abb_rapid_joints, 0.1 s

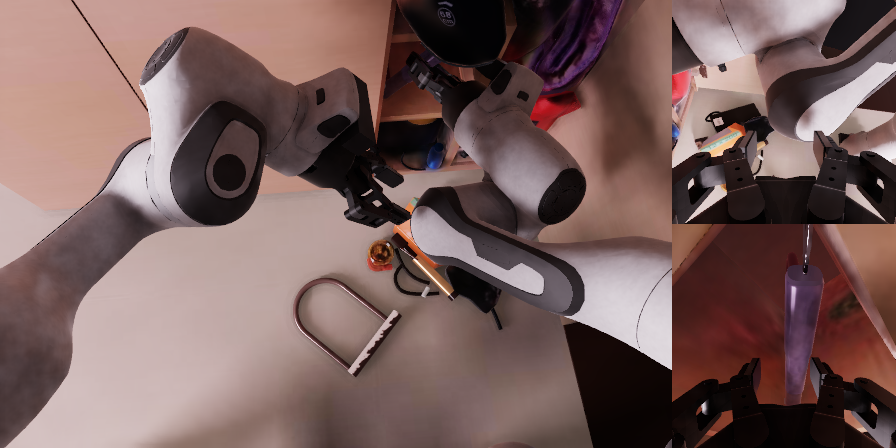R joints 109 -25 -100 -135 -10 201 -21, 672 -223 375, 83 37 -42, 3 -78 -63, 46. L joints -6 1 -31 -106 -48 119 17, 427 -155 457, -16 -70 -70, -95 -8 29, 51. Camera 186 -86 1098, 30 1 -95, 0 -100 -1
T_ROB_R: MoveAbsJ [108.9,-25.0,-100.2,-135.2,-10.4,200.7,-20.9], vmax, fine, tool0;
T_ROB_R: g_MoveTo 45.6;
T_ROB_L: MoveAbsJ [-6.2,0.6,-30.6,-106.3,-48.1,118.8,16.6], vmax, fine, tool0;
T_ROB_L: g_MoveTo 50.9;

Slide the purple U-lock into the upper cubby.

T_ROB_R: MoveAbsJ [90.8,-22.5,-84.7,-145.7,-12.4,203.2,-17.9], vmax, fine, tool0;
T_ROB_R: g_MoveTo 45.8;
T_ROB_L: g_MoveTo 51.4;
